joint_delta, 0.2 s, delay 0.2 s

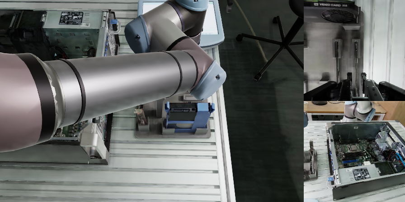R joints 38 -58 91 -124 -91 38, 508 -430 41, 0 0 -100, 100 1 0, 18. Camera 60 -361 734, 46 2 -89, 2 -100 -1

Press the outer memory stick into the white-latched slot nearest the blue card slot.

R500503503494500500499
